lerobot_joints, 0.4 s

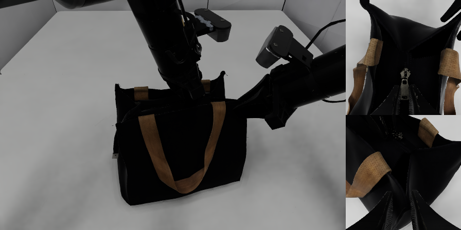R joints 10 88 -53 55 43 -92, 331 -129 178, 32 63 -71, 89 -45 0, 16. L joints -40 118 -111 -7 69 28, 352 -36 184, 11 -30 -95, -93 -38 1, 8. Camera 27 -9 447, 72 1 -69, 1 -100 0
{"right_j1.pos": 9.7, "right_j2.pos": 88.5, "right_j3.pos": -53.1, "right_j4.pos": 54.8, "right_j5.pos": 42.8, "right_j6.pos": -91.5, "right_grip.pos": 16, "left_j1.pos": -40.5, "left_j2.pos": 118.2, "left_j3.pos": -110.7, "left_j4.pos": -7.3, "left_j5.pos": 69.0, "left_j6.pos": 28.3, "left_grip.pos": 8}

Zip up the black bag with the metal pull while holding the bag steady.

{"right_j1.pos": 9.7, "right_j2.pos": 88.4, "right_j3.pos": -53.0, "right_j4.pos": 54.4, "right_j5.pos": 43.2, "right_j6.pos": -91.4, "right_grip.pos": 0, "left_j1.pos": -41.9, "left_j2.pos": 120.0, "left_j3.pos": -113.6, "left_j4.pos": -7.9, "left_j5.pos": 67.3, "left_j6.pos": 26.9, "left_grip.pos": 0}
